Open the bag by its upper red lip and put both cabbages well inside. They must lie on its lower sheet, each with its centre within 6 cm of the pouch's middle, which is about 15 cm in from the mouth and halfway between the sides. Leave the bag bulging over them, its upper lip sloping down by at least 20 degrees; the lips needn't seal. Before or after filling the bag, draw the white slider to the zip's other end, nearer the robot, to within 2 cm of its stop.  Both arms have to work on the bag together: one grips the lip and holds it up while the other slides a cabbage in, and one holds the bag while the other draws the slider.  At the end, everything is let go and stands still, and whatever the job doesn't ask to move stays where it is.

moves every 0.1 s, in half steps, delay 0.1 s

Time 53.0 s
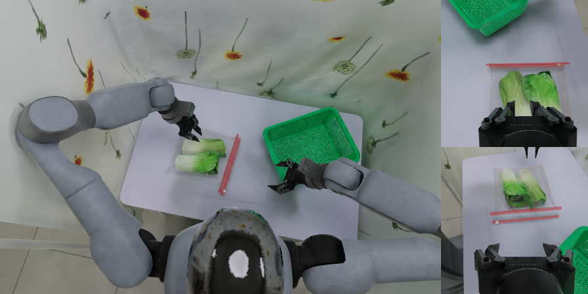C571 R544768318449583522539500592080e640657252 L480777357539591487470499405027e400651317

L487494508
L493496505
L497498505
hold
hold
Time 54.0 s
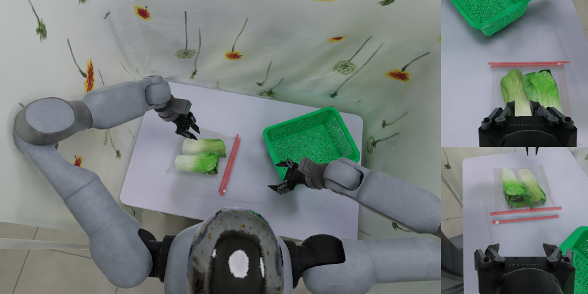C571 R544768318449583522539500592080e640657252 L478776358540591487470499405027e399651316

hold
hold
hold
hold
hold
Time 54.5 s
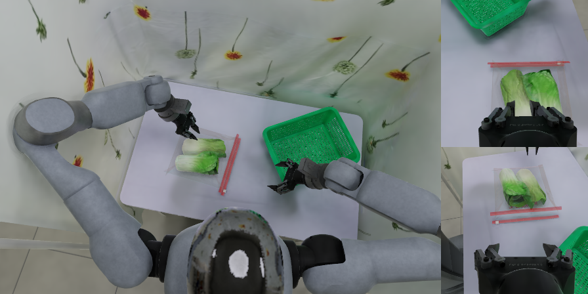C571 R544768318449583522539500592080e640657252 L478776358540591487470499405027e399651316

hold
hold
hold
hold
hold
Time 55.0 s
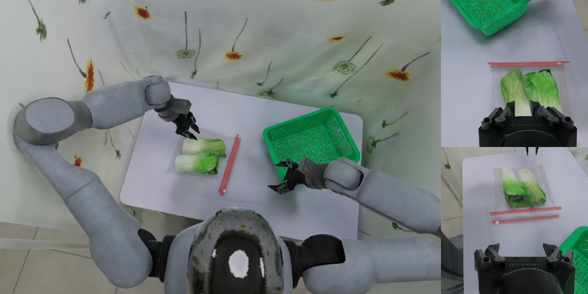C571 R544768318449583522539500592080e640657252 L478776358540591487470499405027e399651316

done
